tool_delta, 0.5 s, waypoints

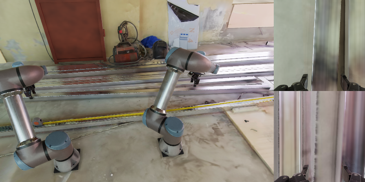R 528 941 1292, -1 100 0, 11 0 -99, 67. L -907 957 1139, 0 100 0, -11 0 99, 66. Camera 1003, 0 62 78, 100 0 0

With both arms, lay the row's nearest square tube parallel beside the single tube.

R503556489501501504499 L500500500500500504500
